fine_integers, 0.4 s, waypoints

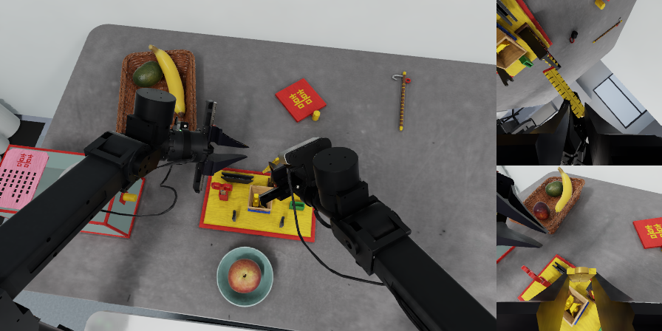R 392 -29 186, 59 55 -59, 58 -80 -16, 24. L 403 45 207, 23 -88 -42, 76 -11 64, 15. Camera 144 5 765, 38 4 -92, 11 -99 0
39229,-2871,18558,-23933,-6780,-11211,2384,40308,4462,20681,17565,10069,-3416,1530

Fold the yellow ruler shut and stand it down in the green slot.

37736,-5465,17914,-26860,-3406,-10696,0,40291,4459,20660,17567,10073,-3424,1568
